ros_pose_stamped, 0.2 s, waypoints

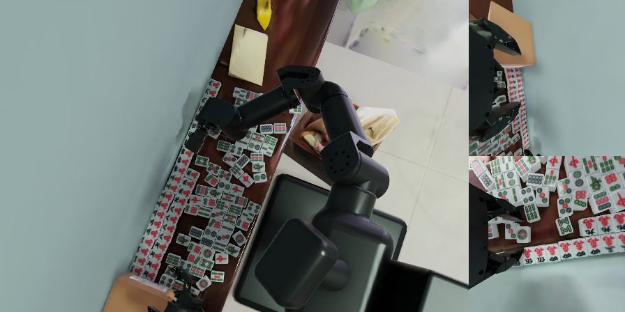R 416 -307 24, 0 0 -100, 98 -18 0, 45. L 375 224 268, 81 -12 -57, -14 -99 1, 82. Camera 231 -30 1489, 5 -14 -99, -93 -36 0
right_pose: {position: {x: 0.4162, y: -0.3067, z: 0.0237}, orientation: {x: -0.767, y: -0.642, z: 0.001, w: 0.001}}
right_gripper: {position: 0.0448}
left_pose: {position: {x: 0.3749, y: 0.2240, z: 0.2678}, orientation: {x: 0.884, y: -0.063, z: 0.462, w: 0.036}}
left_gripper: {position: 0.0824}

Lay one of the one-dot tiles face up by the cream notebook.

right_pose: {position: {x: 0.4157, y: -0.3052, z: 0.0357}, orientation: {x: -0.768, y: -0.641, z: -0.001, w: -0.001}}
right_gripper: {position: 0.0343}
